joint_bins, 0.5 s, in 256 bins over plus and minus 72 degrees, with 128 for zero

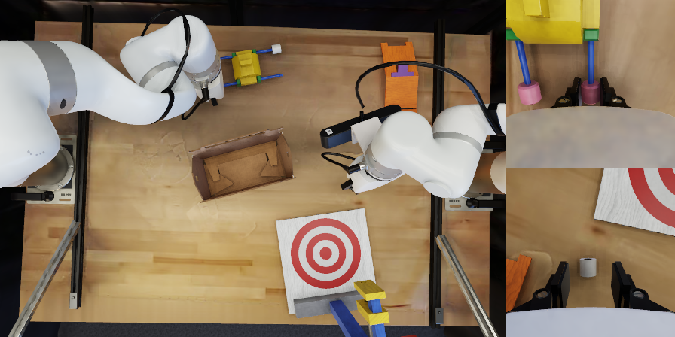R joints -21 -15 19 24 27 50 44, -32 -249 70, -29 -11 -95, -36 93 0, 42. L joints 1 16 25 50 -14 33 206, 209 118 31, 1 -4 -100, -98 -19 0, 21. Camera -20 20 860, 3 0 -100, 2 -100 0

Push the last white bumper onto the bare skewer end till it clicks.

129 133 128 126 130 121 126 120 128 128 128 128 128 128 128 0
